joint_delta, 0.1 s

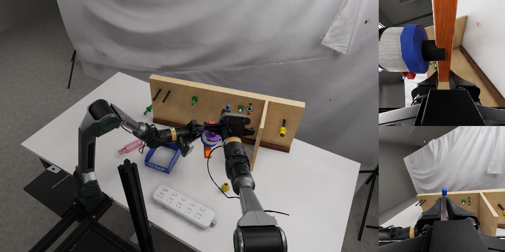R joints 17 77 -51 -3 -20 14, 359 -53 367, 82 57 0, 56 -80 -22, 12. L joints -22 109 -45 20 -51 95, 423 53 173, 77 -62 -14, 7 30 -95, 22. Camera -314 -331 1018, 60 38 -70, 53 -85 0

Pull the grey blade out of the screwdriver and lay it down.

R498476460496640413488 L500500500500500500478
